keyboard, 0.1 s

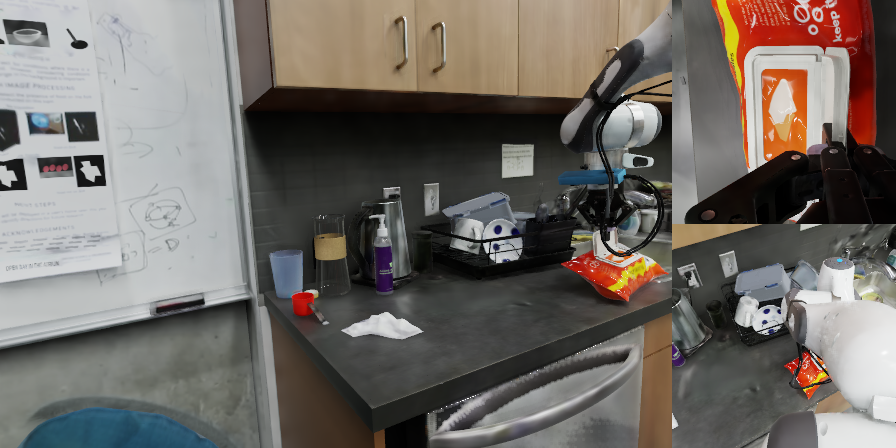R 673 208 927, 2 100 -1, -46 2 89, 4. Camera 333, -1 14 99, 100 6 0

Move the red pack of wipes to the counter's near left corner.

> a13 r7 s9 i1 x4
